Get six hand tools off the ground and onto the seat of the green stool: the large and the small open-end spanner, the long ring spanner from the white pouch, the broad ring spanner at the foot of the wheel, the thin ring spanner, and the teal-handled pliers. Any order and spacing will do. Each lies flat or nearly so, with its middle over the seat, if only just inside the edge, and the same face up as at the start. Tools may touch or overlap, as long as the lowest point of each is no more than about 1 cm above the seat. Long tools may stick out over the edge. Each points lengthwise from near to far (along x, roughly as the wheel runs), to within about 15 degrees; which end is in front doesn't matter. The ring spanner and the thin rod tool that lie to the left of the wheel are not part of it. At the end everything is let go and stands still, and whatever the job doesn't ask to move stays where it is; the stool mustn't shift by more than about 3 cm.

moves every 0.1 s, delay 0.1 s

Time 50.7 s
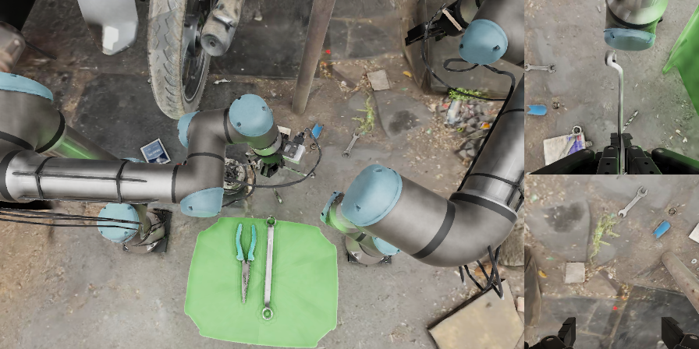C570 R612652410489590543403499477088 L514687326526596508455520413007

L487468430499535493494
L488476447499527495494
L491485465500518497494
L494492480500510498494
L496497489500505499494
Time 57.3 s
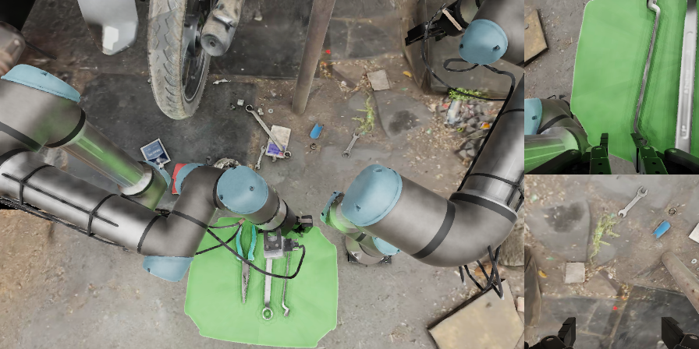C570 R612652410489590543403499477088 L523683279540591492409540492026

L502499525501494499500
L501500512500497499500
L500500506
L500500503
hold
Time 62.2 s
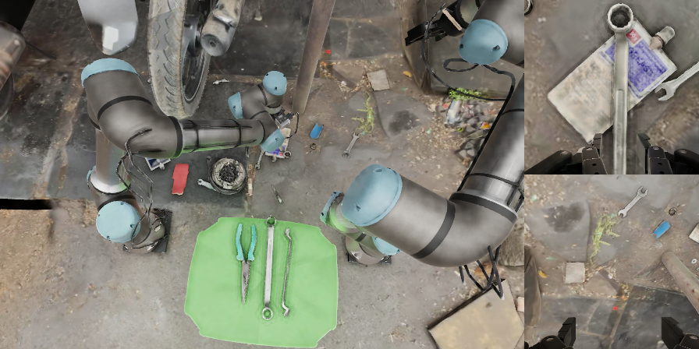C570 R612652410489590543403499477088 L507758400495600507419500441040

L498513500
L498509500500500501460
L498507500500500501460
L498504499500500501460
L498503499500500500461
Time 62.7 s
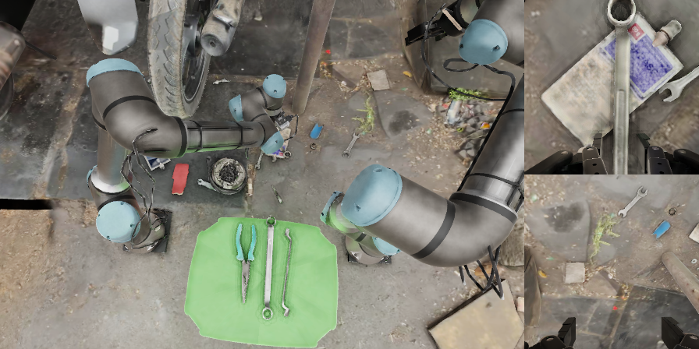C570 R612652410489590543403499477088 L507762400495600507419500441032

L499502499500500500476
L499501499500500500484
L499500499500500500484
L499498499500500500484
L499492499
L498486499
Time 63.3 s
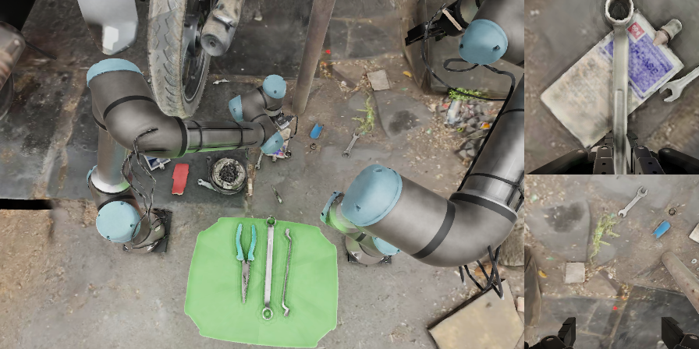C570 R612652410489590543403499477088 L507762401495600507419500441017

L498480499
L499476499
L501473500
L501473500
L501472500
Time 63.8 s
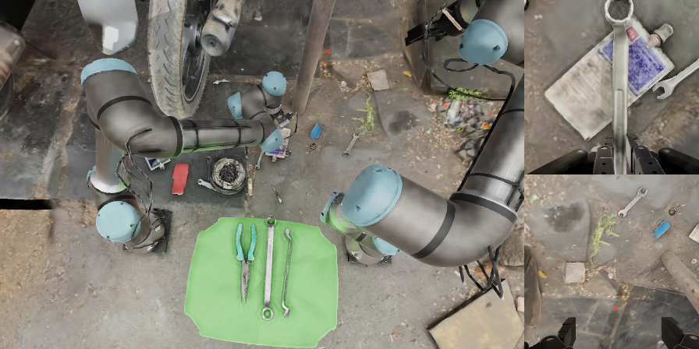C570 R612652410489590543403499477088 L506757400495600507419500441017

L501475500
L501481500
L501486500
L501491500
L500494500
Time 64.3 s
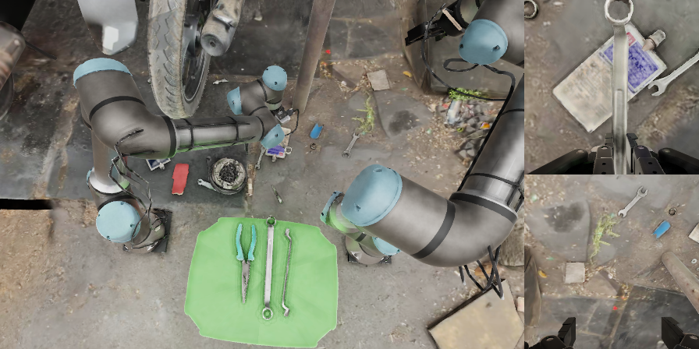C570 R612652410489590543403499477088 L507752400495600507419500441017

L500496500
L500496500
L500497500
L500498500
hold
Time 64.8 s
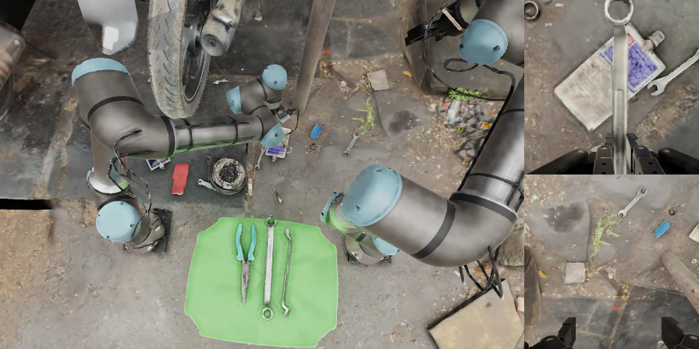C570 R612652410489590543403499477088 L507751400495600507419500441017

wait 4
L505493492
L517472470500503499490
L532441436500506498490
L543405395500511497490
L537416406500509497490
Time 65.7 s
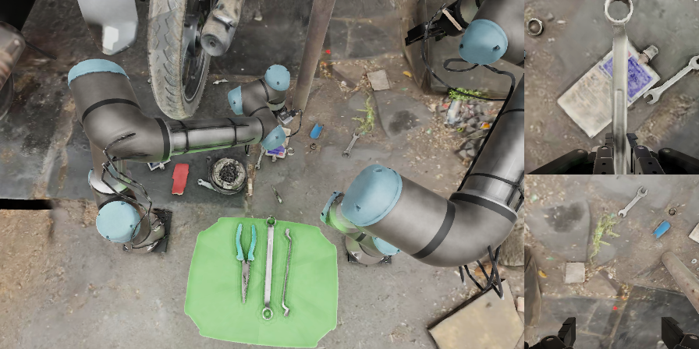C570 R612652410489590543403499477088 L510744394496600508418501442017

L526436427500507498490
L520419404500509497490
L511394370499513496490
L507407385499512497490
L501428410499509498490
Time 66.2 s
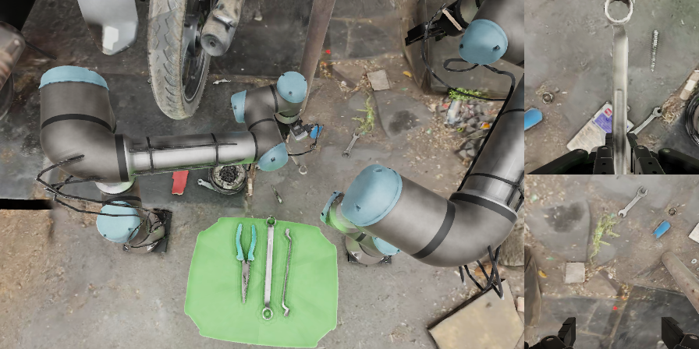C570 R612652410489590543403499477088 L519718364499600508413503451017

L485416393499511497490
L485437419499508498490
L466413389498512497490
L469432414499510497490
L448418397498513497490
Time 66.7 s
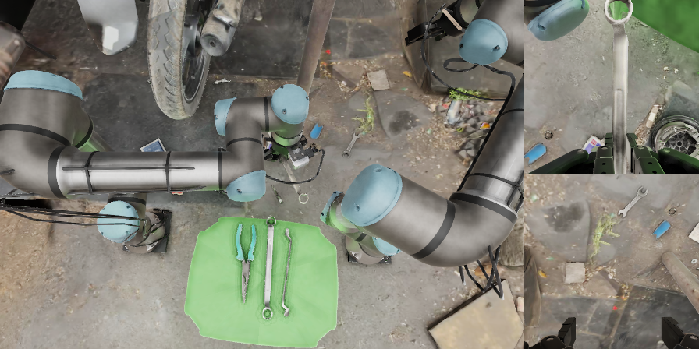C570 R612652410489590543403499477088 L516694334503600507408506461017

L456438423498510498490
L438431416498512497490
L426432420498512497490
L438447438498510498490
L438452447498509498490
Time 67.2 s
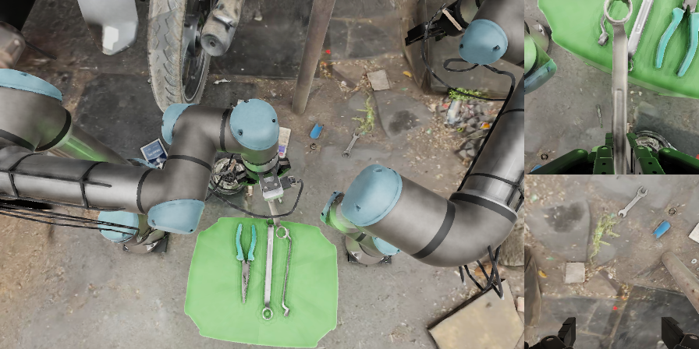C570 R612652410489590543403499477088 L503675310506600505405508471017

L450465463498507499490
L465476476499505499490
L477486486499503500490
L488493492
L494497496
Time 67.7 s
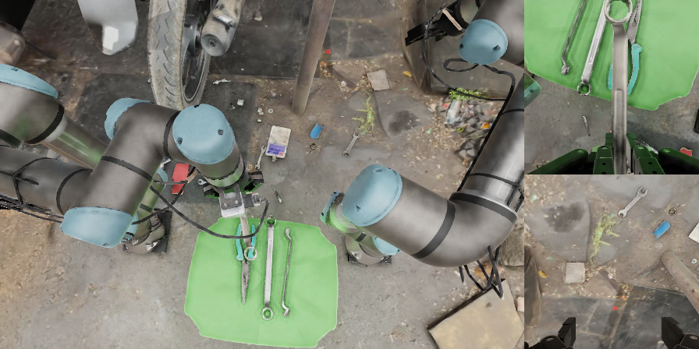C570 R612652410489590543403499477088 L487662297509600503403509479017

L497499498
hold
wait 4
L508501495500501500490
L526504481501504501490
L552510459502507503490
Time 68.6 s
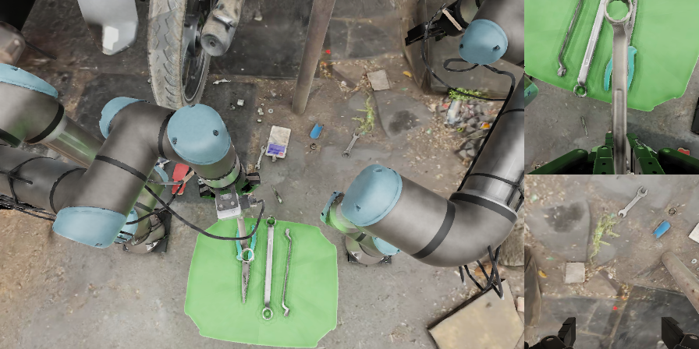C570 R612652410489590543403499477088 L486662295508600502402508480017

L579520434503511504490
L599533409505515505490
L582530423504512504490
L585541411505514505490
L580548406505514505490
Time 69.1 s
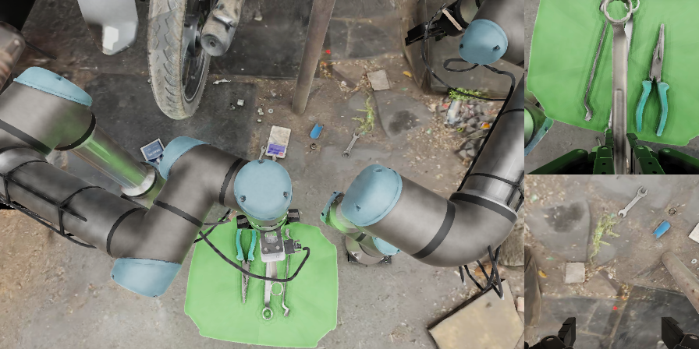C570 R612652410489590543403499477088 L507668277504600504401505490017

L561540424504511504490
L556543425503510504490
L542536440503508503490
L529527458502506502490
L518518473501504501490
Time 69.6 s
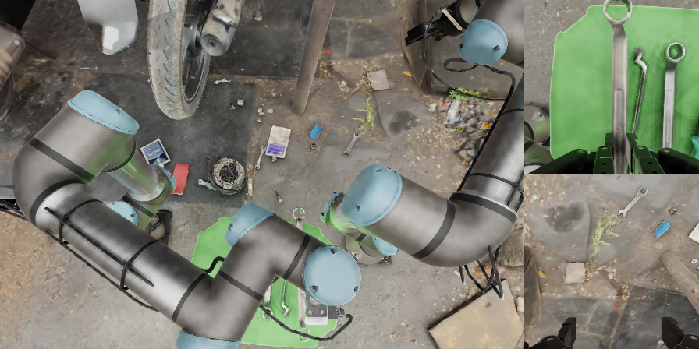C570 R612652410489590543403499477088 L526679254501600508400501502017

L510510486
L505505493
L503503497
L502502498
L501501499
